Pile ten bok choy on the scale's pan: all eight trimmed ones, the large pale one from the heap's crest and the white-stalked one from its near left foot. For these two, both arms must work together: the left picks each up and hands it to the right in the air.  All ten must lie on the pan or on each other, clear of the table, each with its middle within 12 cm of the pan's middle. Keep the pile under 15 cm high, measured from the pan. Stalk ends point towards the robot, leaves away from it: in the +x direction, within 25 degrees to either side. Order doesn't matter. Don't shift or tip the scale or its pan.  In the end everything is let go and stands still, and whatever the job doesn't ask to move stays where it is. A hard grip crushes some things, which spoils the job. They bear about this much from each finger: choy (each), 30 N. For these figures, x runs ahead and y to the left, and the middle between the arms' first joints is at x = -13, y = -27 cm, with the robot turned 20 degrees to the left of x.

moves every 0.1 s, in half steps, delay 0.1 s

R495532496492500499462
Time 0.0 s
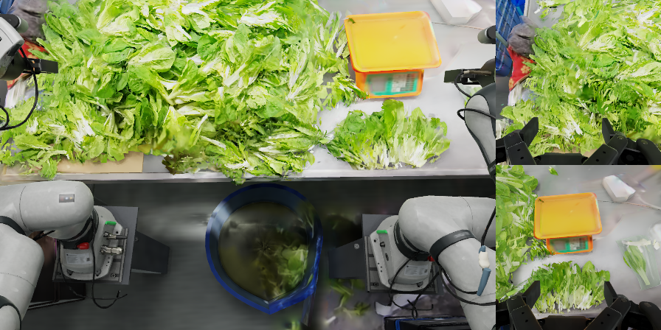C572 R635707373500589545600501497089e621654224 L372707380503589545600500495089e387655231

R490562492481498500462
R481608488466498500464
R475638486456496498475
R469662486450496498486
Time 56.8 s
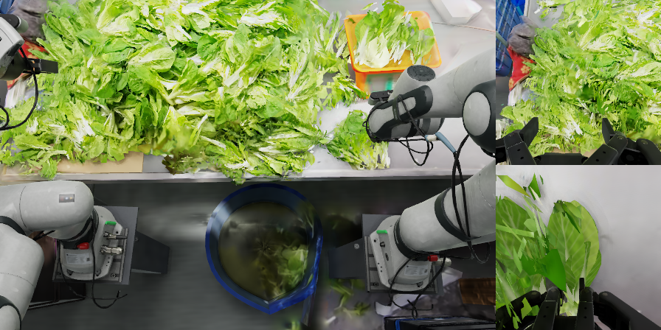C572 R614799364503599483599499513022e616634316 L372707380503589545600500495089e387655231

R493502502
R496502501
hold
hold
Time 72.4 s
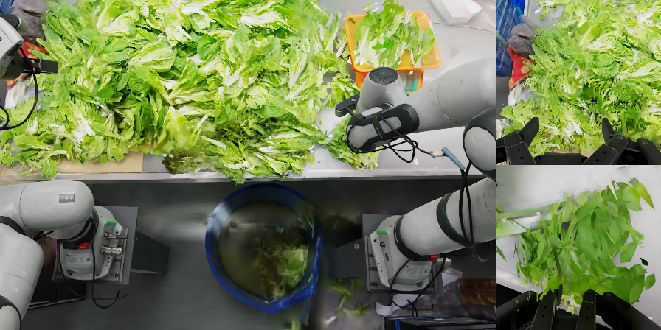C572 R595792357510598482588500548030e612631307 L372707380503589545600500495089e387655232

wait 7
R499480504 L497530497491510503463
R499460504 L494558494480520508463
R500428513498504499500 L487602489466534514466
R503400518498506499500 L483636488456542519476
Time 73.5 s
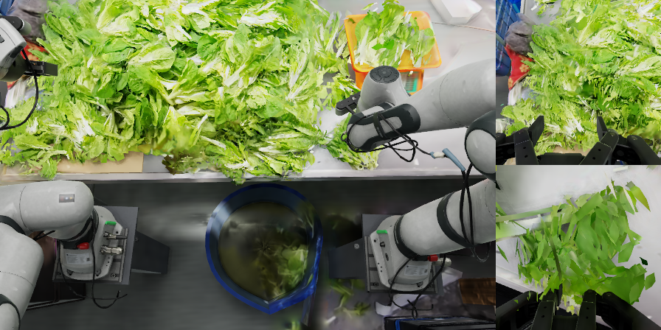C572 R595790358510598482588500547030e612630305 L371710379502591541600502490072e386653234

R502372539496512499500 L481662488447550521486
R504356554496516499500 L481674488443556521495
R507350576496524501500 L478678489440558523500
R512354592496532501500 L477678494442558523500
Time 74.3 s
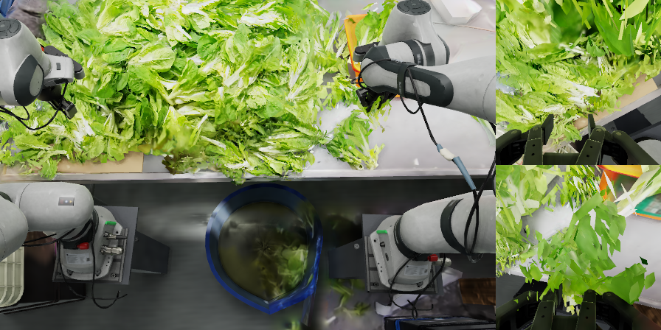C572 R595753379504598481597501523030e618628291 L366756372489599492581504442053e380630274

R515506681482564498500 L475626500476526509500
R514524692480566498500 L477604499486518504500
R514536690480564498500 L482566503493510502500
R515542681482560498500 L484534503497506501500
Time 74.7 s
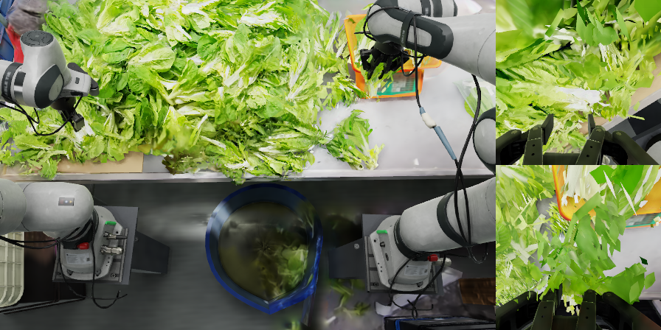C572 R596748402496598478600503492030e616631308 L363775371483597481573500432053e380627297

R515554656484548499500 L488512505
R514562631484538497500 L490502505
R511570594486524498500 L491500503
R510572566489514496500 L491500501
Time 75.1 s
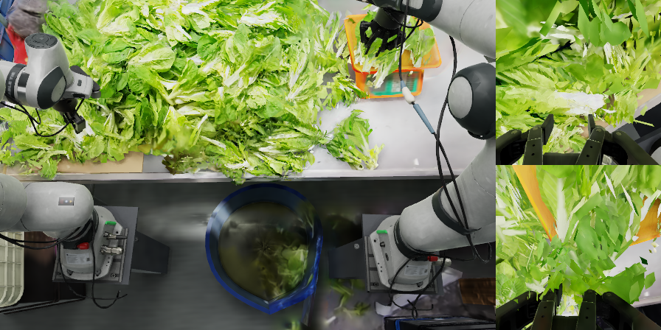C572 R597753423489597476595503469030e614640328 L362777371482596480573499431053e380628302

R510556541490508497500 L494502500
R511540525492506498500 L496502499
R512524514492504498500
R512516508494504498500 L501502496
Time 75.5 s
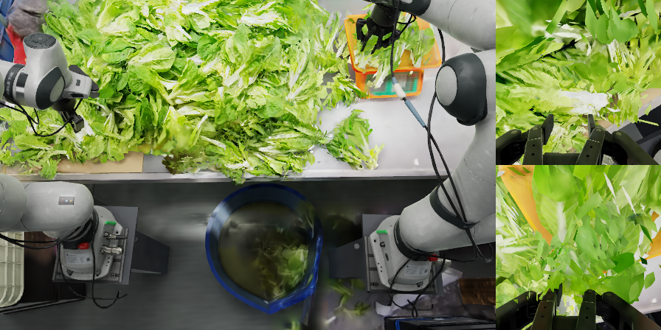C572 R597759428489596475594502465030e613645336 L361777372482596481572500431053e380628302

R513516506494502498500 L502502494
R514518502492502498500 L502502494
R511518504494502498500 L501500496
R509516505
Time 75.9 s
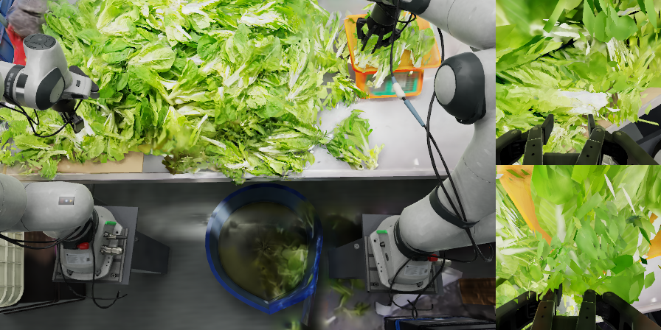C572 R598760429489596473593501464030e613646337 L361778371482596481572500431053e379628302

R505510504
hold
hold
R499494497
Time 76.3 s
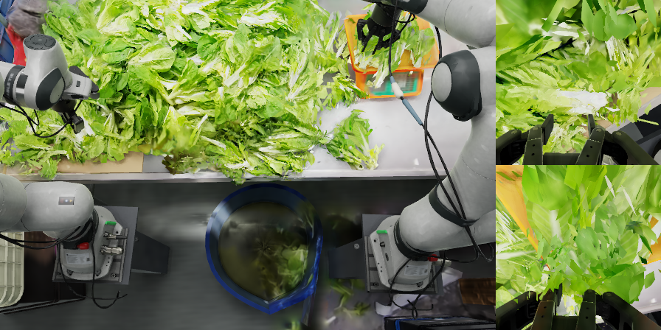C572 R599762430489596472593500464030e613648339 L361778371482596481572500431053e379628302

R499496497
R499496496
R499498496
R499498496
R499498496
R499498496
R499498496
R499498496
R499498496
R499498496
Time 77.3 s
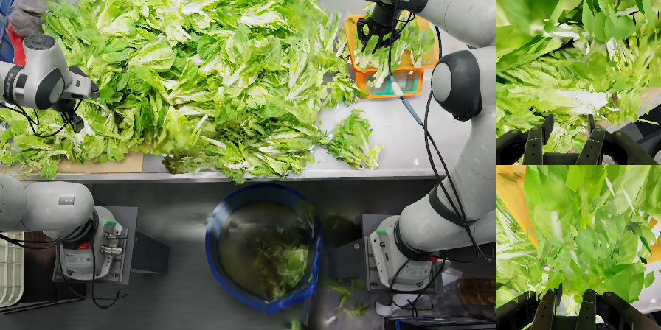C572 R599761430489596473593500464030e613648339 L361777372482596481572500431053e380628302

R499500496
R499500496
R499500496
hold
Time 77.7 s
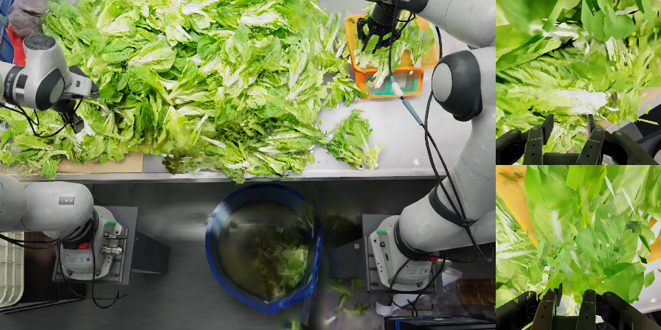C572 R599761430489596473593500464030e613647339 L361778372482596481572500431053e380628302

hold
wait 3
R501514504 L501518503
R500528506 L501536504
R500534506 L500556506
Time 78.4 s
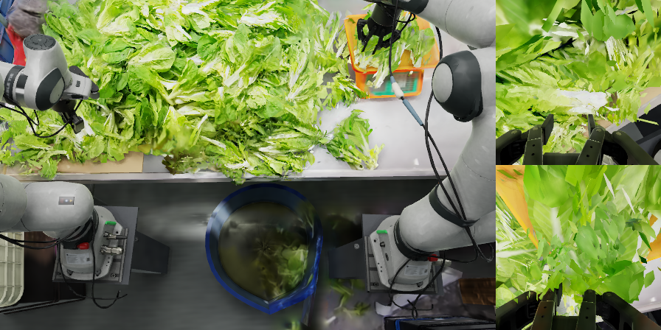C572 R598761429489595472593500464030e613647338 L361778371482597481572500430053e379628303

R501538511 L500576506
R500534513 L498576506
R499528515 L498572506
R499522515502500501513 L498552508
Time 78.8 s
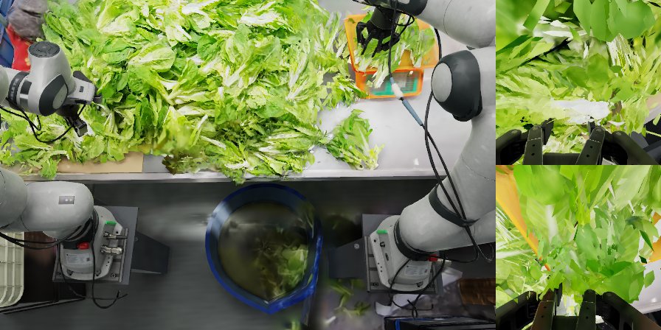C572 R599764428490595472593499464030e613648339 L362785371482597481571500430053e379629309

R499518515502500501513 L496534511
R499518515502500501511 L496520513
R499516516 L496512513
R499498516 L497508510501498503478
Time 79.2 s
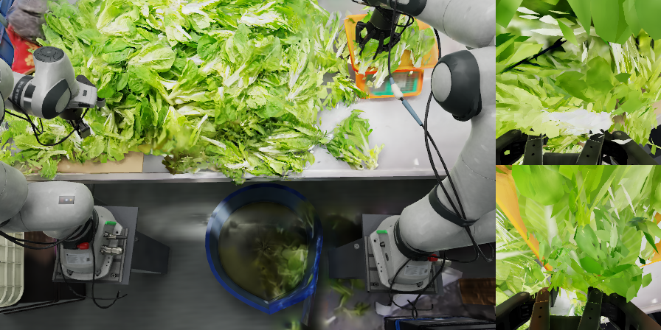C572 R599764428490595472593499464043e613648339 L362789371482597481571499430053e379630314

R501476517 L499506504502500501478
R497446516 L499506504502500501482
R496424513 L499506504500500500491
R490414505 L499506502
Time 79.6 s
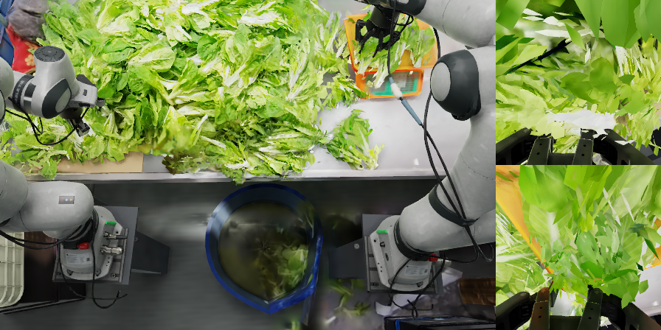C572 R598763430490596473593500464043e613648339 L361789371482596481571500430032e379630315

R485412495 L499506502
R479426487 L499506502
R476442482 L499506502
R482462484 L499506502
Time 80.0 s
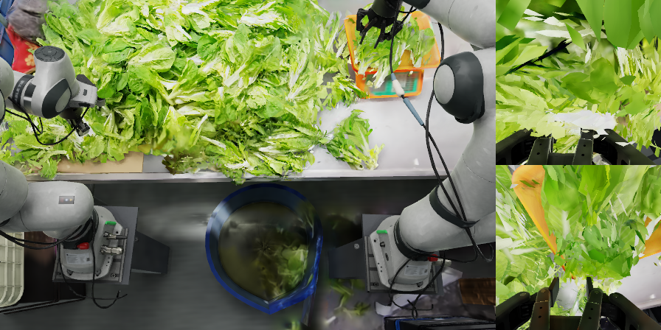C572 R596753431489596474593501464043e613646337 L361789371482596481571500430032e379630315

R490476484 L499506502
R498484487 L499506502
R502486488 L499504502
R504486489 L499504502
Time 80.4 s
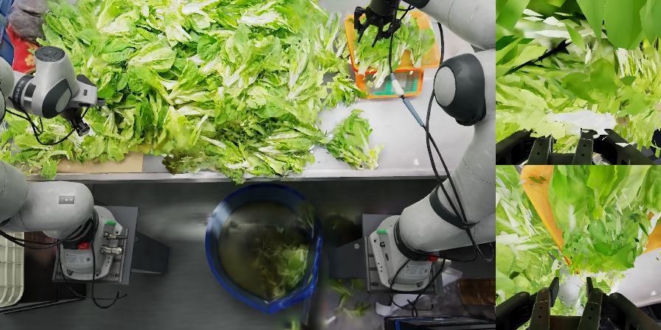C572 R594751431489596474593501464043e613645336 L361789371482596481571500430032e379630315

R504486489 L499504502
R502486492 L499504502
R503486497 L499504502
R503490499 L499504502
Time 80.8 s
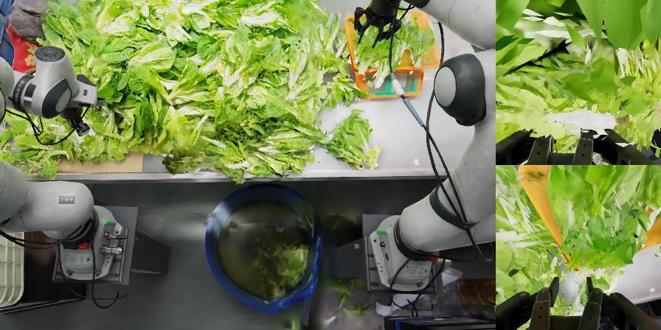C572 R594750429489596473593500464043e613645336 L361789371482596481571500430032e379630315

R504496499 L499504502
L499504502
R502504501 L499504502
L499504502
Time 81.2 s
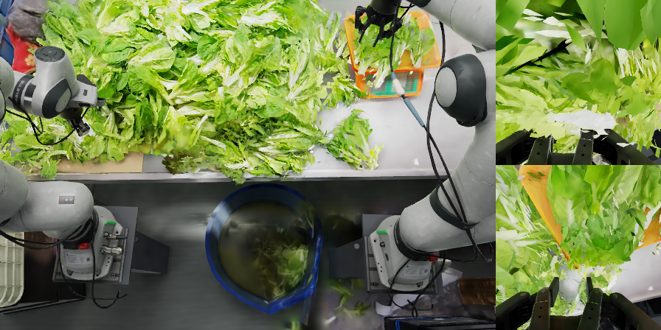C572 R594749429489595472593500464043e613645335 L361789371482596481571500430032e379630315

L499504502
L499504502
L499504502
L499504502
L499504502
L500504500
L500504500
L500504500
L500504500
L500504500
L500504500
L500504500
L500504500
R478488478511496497514 L502482501
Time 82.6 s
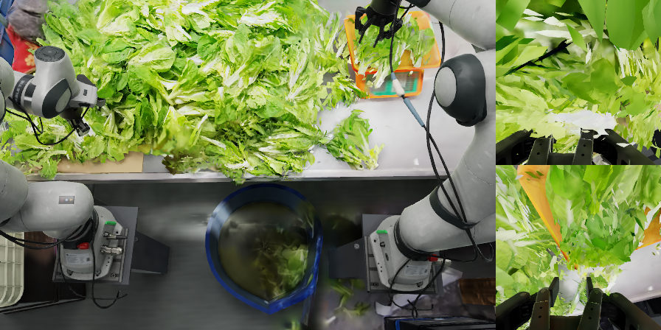C572 R594750429489595472593500464043e612645335 L361789371482596481571500430032e379630315

R455476456524490497514 L502462501
R423458420540484494512 L510424503500496500500
R397438383553480492500 L520386504
R382424352562476491500 L541350503500492500500
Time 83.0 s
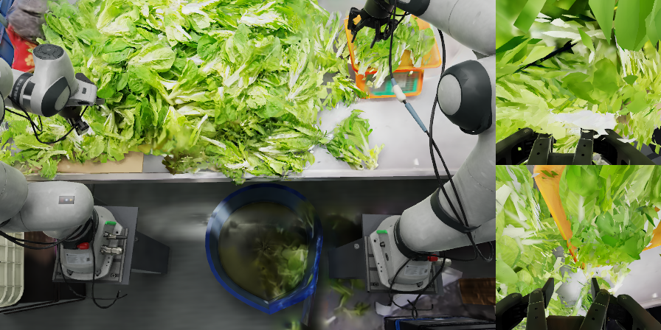C572 R588748427492598482595502468057e612640327 L361787372481596481572500431032e379630312

R380418331566474490500 L561324499501490498500
R385420324568474491500 L580312494501488496500
R393424324570474491500 L587308490501486496500
R399428333570474493500 L594314489501482496500
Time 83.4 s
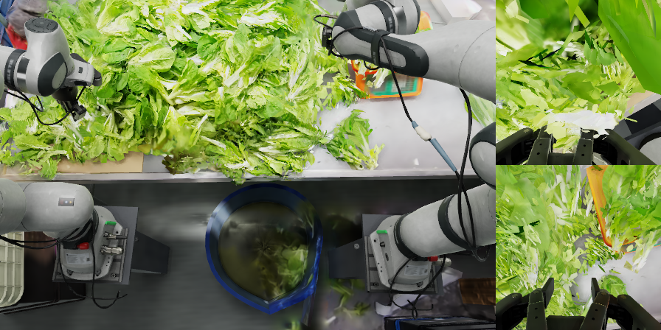C572 R564736406499599517599504484057e614629295 L369762376482596480577501436032e381627293

R401428340570474493500 L598324490501480496500
R401430352568476493500 L618352494499478496500
R400432362565478494500 L633376497499478496500
R396440393556482495500 L659416501497474497500
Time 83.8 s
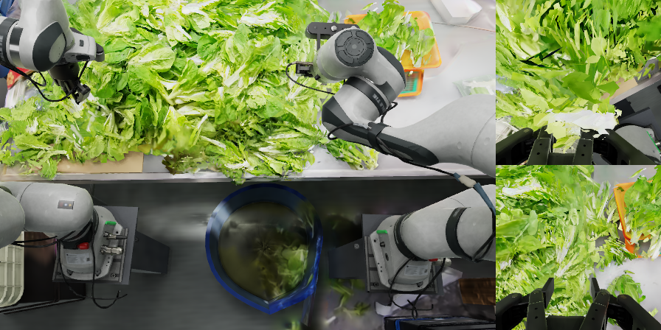C572 R547727386499590544600503497057e618628272 L380741377484597480582502443032e382628281

R392448419546486496500 L679444506495472496500
R385462460530490497500 L695466509493472496500
R373472495520494498500 L700478512491470495500
R364480519508498501500 L703484517490470497500
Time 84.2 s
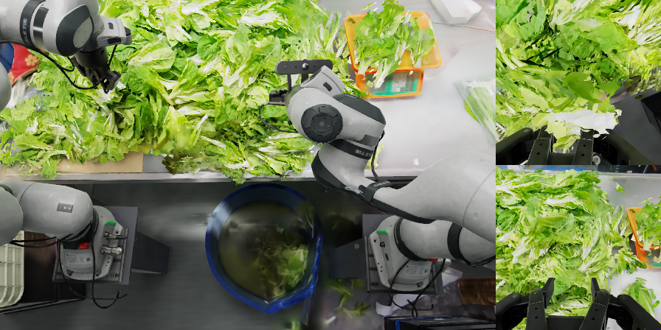C572 R528720372497577564600500505057e615632259 L408733380487597481590503457032e385628285

R354486528 L704486520490468497500
R363492527 L704484520490468497500
R374496524 L704482520489468496500
R412498518 L704480520489470496500
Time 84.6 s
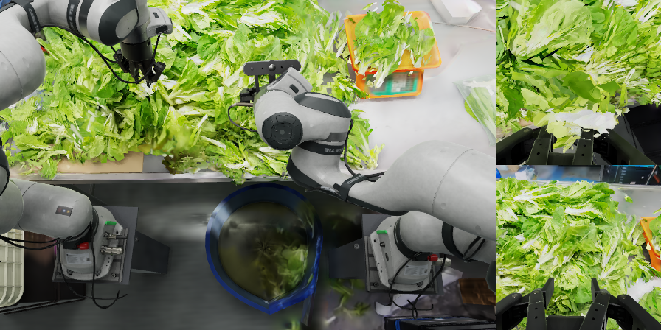C572 R512718374497575566600499506057e607630266 L433732384490597480595503469032e389628296

R443498513 L706480521489470496500
R470498509 L706480521490468497500
R484496505 L706478521490468497500
R489494501 L702478519490470497500
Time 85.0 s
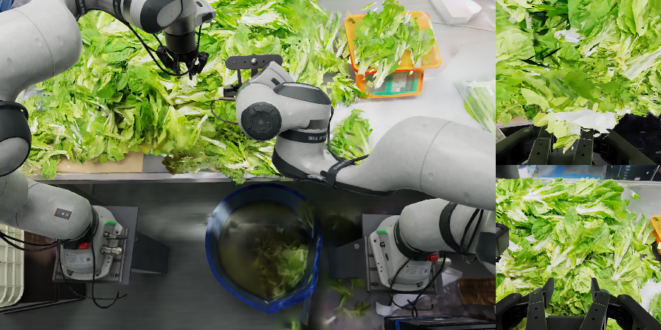C572 R504718376496577564600501506057e604629276 L462731388495598478599502485032e395631312

R492494499 L695478521490472499500
R494494500 L670480521492476499500
R496496501 L647482520491478501500
L608484516493484502500
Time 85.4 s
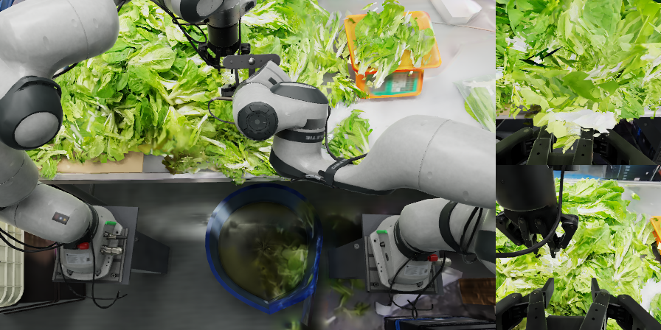C572 R503718375496577564600500505057e603629277 L490730392501597477600499500032e404638326

L579484511493490502500
L547482505495496503500
L526480498
L511480493
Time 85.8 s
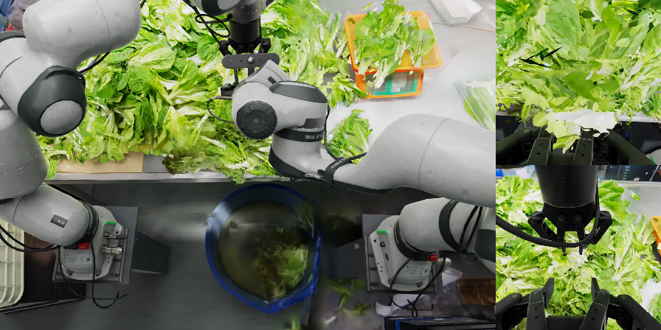C572 R503718376497577564600500505057e603629277 L501731395502597475600499506032e410644334

L506480489
L502480486
L504484489
L503490490
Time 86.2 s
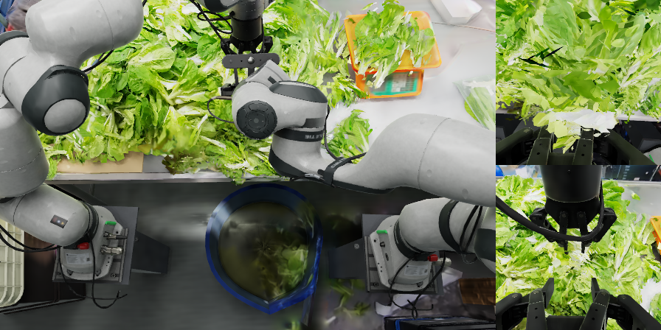C572 R503718376497577564600500505057e603629277 L502729394501597474600500506032e411645335

L501496496
hold
hold
hold
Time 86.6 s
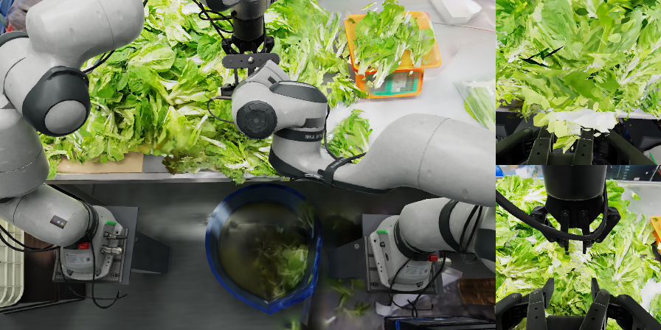C572 R503718376497577564600500505057e603629278 L502728393501597474600500505032e411645334

R501520517
R502542534
R500566551
R495582559
R487576553494498504500
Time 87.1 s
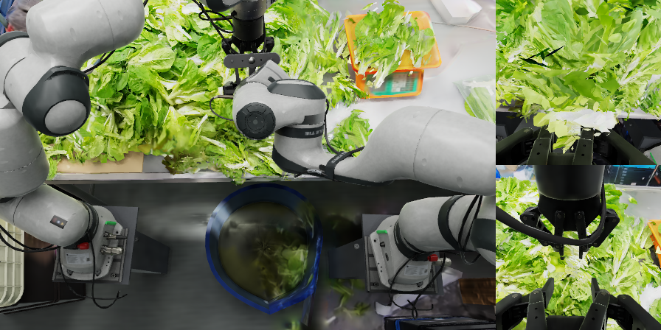C572 R505722381499575566600498505057e602629282 L502728393501596474600501505032e411645334

R480566542492498506500
R477542524492498506500
R480524508494498504500
R487510500497500503471
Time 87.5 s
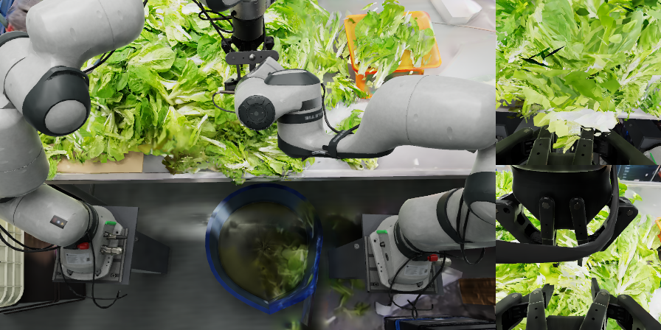C572 R504730387497576565600499505057e602630296 L502728394501596474600501505032e411645334

R493504496499500502471
R497502495500500500473
R499502496500500500484
R501502498500500500494
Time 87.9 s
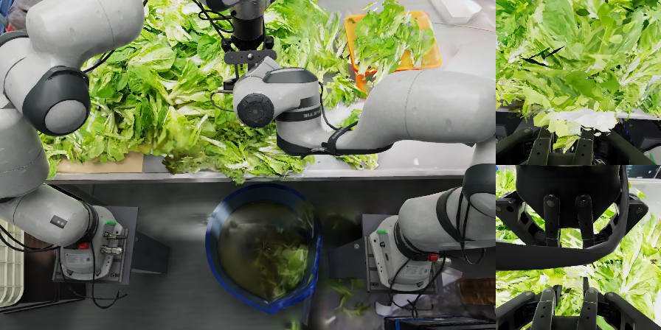C572 R503731387497576564600500506030e602630298 L502728394501596474600501505032e411645335

R501504498
R501504498
R501504498
R501504498
R501504498
R501504498
R501504498
R501504498
R501504498
R501504498
R501504498
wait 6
L501498498500500500522
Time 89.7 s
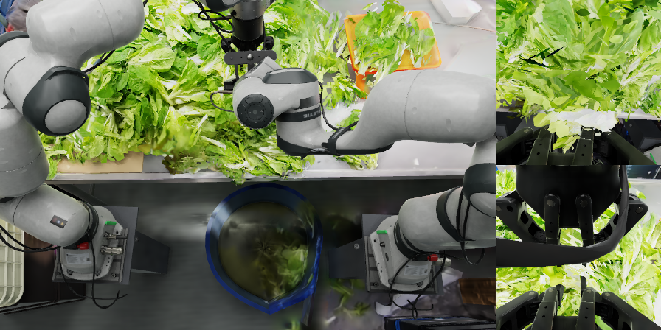C572 R503731387497576565600500506027e602630299 L502728394501596474600501505032e411645335

L501498498500500500522
L500498500500500500519
R499494504 L500498500500500500510
R498486508 L501474504
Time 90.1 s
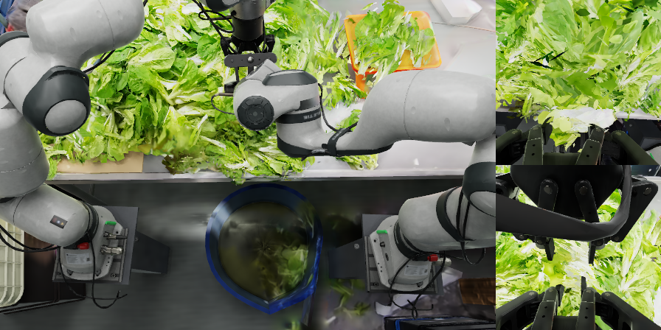C572 R503733386497577564600499506027e602630299 L502728394501597474600501505054e411645335

R498484508 L499452510
R498484508 L486430518500506500500
R498486508 L469418524497514501500
R529488509 L434436527497532501500
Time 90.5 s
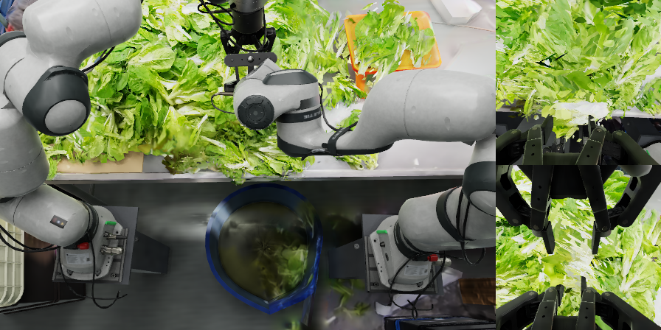C572 R503733387497577564600500506027e602630299 L502722396502597475600499504054e411645335

R561490512 L403456532499546504500
R611496515 L367490533499564504500
R652498518 L345512532499576504500
R680500521502504494500 L328528526499584504500
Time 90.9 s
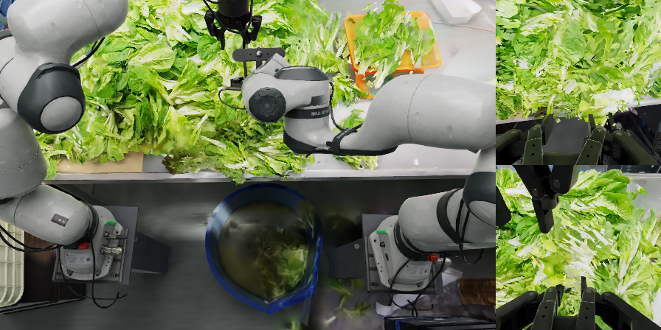C572 R511733390494578562600502506028e603629291 L488715402496597475597498475054e407643334

R695500521502506494500 L318536517498588506500
R697508520499510496500 L314536511500590506500
R694516517497512497500 L316536510501590504500
R690528516492514498500 L315536512503590503500
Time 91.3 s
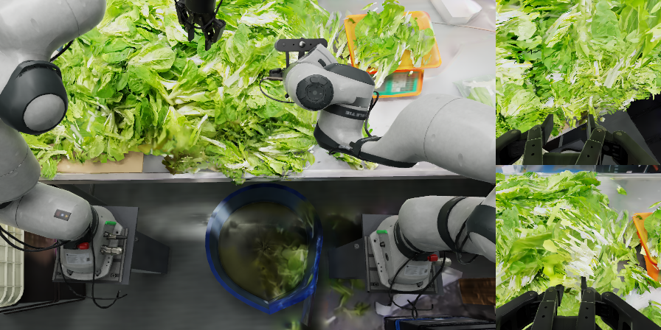C572 R536733396498578562600501501028e605629279 L466719407486596478580498440054e401639331

R686536516490514499500 L315538512503592503500
R679540518487514500500 L317544512503588503500
R677544519487514500500 L320552511503586503500
R676544521487514500500 L345568504501570503500
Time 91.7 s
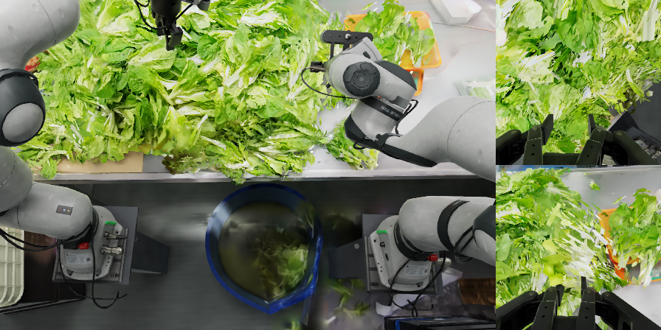C572 R564736402504581559600501491028e609629275 L441725413478597487546499411054e395634322

R677546524485514499500 L370582500501558503500
R675546525485514501500 L413586491501538503500
R672550528485514501500 L447586487501524504500
R667556531482512503500 L473558485501514504500
